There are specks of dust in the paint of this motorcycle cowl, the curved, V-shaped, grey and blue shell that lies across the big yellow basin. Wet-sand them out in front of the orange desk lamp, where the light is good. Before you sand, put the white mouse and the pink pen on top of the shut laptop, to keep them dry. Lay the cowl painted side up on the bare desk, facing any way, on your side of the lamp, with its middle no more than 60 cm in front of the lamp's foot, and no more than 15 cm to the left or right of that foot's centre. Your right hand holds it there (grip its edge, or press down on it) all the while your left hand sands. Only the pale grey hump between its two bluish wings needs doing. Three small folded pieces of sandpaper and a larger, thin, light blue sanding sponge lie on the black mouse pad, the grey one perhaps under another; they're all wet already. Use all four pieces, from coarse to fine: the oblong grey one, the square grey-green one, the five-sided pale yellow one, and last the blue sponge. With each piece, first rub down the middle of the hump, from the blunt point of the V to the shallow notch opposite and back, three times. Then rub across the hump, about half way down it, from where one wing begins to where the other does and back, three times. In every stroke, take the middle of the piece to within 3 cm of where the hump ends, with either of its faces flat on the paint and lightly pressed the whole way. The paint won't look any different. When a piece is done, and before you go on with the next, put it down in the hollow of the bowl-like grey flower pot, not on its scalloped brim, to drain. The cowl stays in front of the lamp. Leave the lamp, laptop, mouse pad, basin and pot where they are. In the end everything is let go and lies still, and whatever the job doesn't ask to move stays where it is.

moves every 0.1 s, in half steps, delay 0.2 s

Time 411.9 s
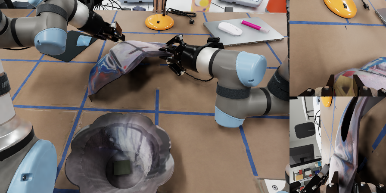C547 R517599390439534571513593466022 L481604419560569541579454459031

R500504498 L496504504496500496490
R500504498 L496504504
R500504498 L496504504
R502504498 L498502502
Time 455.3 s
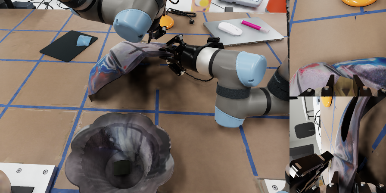C547 R517599390439534571513593466022 L503600411490586550598517492031

R502504498 L508510503
R502504498 L506508501
R500504498 L504508502
R500504498 L504506500
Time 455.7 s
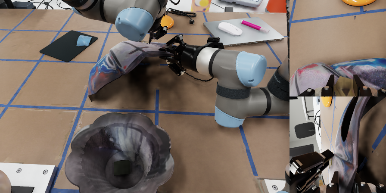C547 R517599390439534571513593466022 L504600412489586550598517492031

R500504498 L502506498
R500504498 L502506498
R500504498 L502506498
R500504498 L502506498
R502504498 L502506498
R502504498 L502506498
R500504498 L502506498
R500504498 L502506498
R500504498 L502506498
R500504498 L502506498
R500504498 L500504496
R500504498 L495502492500502500490
R502504498 L491498489502502498490
R502504498 L485496483506504496490
R500504498 L482494481505504494490
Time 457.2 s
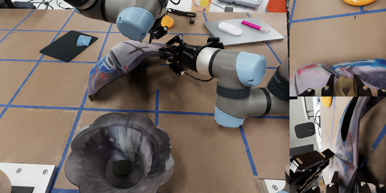C547 R517599390439534571513593466022 L504600412489586549598517493031

R500504498 L478492482507504491490
R502504500 L478492480507504491490
R502504500 L480494482507502491490
R502504500 L478492482509502489490
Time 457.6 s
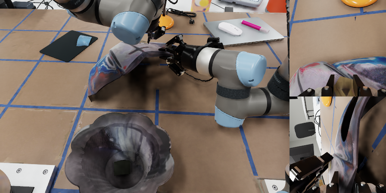C547 R517599390439534571513593466022 L502599410492585552599515491031

R502504500 L478494482509502489490
R502504500 L483496485507502491490
R502504500 L481496484507502489490
R502504500 L481496484507504489490
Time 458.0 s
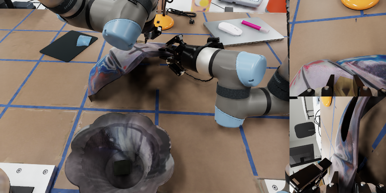C547 R517599390439534571513593466022 L500598408496583555599510491031

R502504500 L483496485507502491490
R502504500 L481498484507502489490
R502504500 L480498482509502489490
R502504500 L478498482509504487490
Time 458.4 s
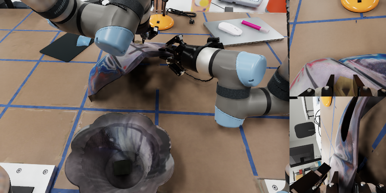C547 R517599390439534571513593466022 L498597406501581558599506490031

R502504500 L478498482511504485490
R502504500 L479498484511504485490
R502504500 L481498484511504485490
R502504500 L481500484509502485490
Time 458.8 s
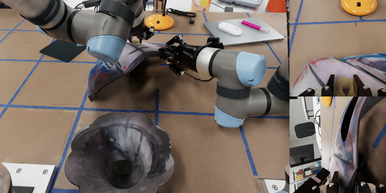C547 R517599390439534571513593466022 L496596405506578562599501489031

R502504500 L483502483509502485490
R502504500 L483502485509502485490
R502504500 L483502485509502485490
R502504500 L483502487511502485490
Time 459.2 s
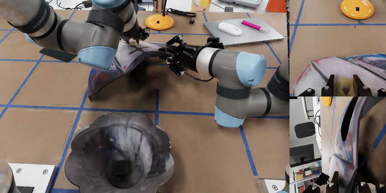C547 R517599390439534571513593466022 L493595403512575565599495488031

R502504500 L483504487511504485490
R502504500 L485504487511504485490
R502504500 L483506487511504487490
R502504500 L483506487509502487490
